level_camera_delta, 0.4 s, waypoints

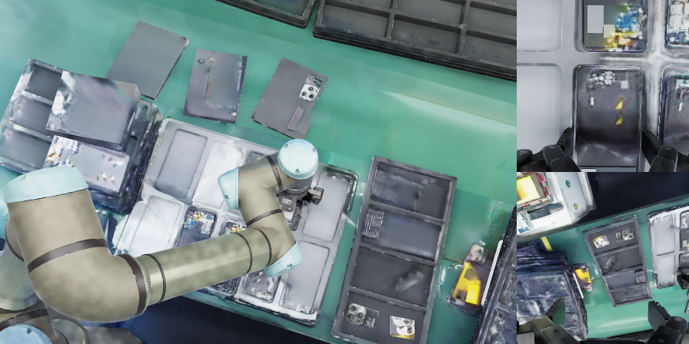R 249 961 -79, 27 88 38, -83 1 56, 88. L 76 1364 321, 0 100 0, -96 0 29, 73. Camera 1383, 0 96 27, 100 0 0

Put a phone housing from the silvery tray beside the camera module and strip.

L500505500500500500501
